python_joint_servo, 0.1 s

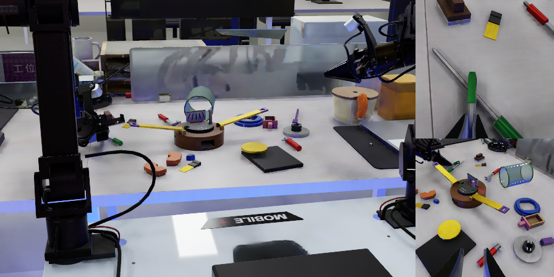R joints -23 63 44 -35 -66 -53, 279 -242 188, 54 76 -36, 81 -58 -1, 18. L joints 2 104 43 28 24 0, 444 246 18, 74 -39 -55, -29 -92 26, 6. Camera -726 238 437, 92 -19 -35, -20 -98 1
right.servo_j([-0.393, 1.095, 0.768, -0.618, -1.159, -0.930])
right.gripper.move(0.018)
left.servo_j([0.035, 1.818, 0.757, 0.480, 0.427, -0.006])
left.gripper.move(0.006)

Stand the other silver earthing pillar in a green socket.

right.gripper.move(0.019)
left.servo_j([0.016, 1.710, 0.829, 0.294, 0.405, 0.040])
left.gripper.move(0.000)
